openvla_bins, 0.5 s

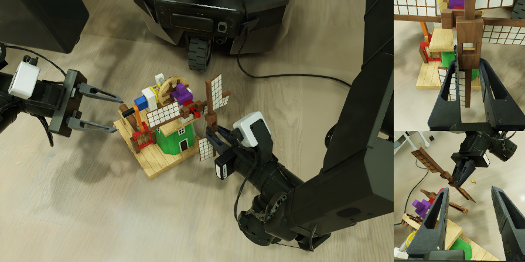R -139 -28 461, 98 22 -5, -22 96 -18, 44. L 35 6 548, -61 -51 61, 79 -49 38, 20. Camera 642, 0 -58 -82

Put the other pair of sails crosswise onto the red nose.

128 128 128 128 128 128 115 121 125 127 127 127 138 0
